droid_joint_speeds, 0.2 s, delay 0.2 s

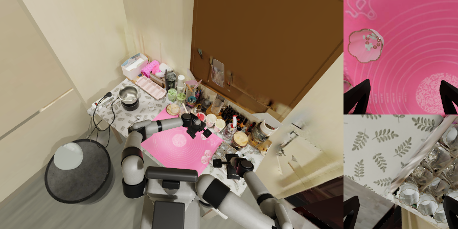R joints -93 118 -112 -140 -15 13 -63, 162 -314 186, 0 1 -100, 100 0 0, 90. L joints -55 6 -70 -85 -19 26 -76, 411 -138 106, -12 -14 -98, -76 65 0, 74. Camera -189 -3 1305, 52 3 -85, 7 -100 1

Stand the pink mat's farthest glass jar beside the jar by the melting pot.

[-0.06, -0.02, -0.04, 0.02, 0.00, 0.00, -0.01, 0.01, 0.08, -0.33, 0.07, 0.43, -0.14, -0.10, -0.01, 0.17]
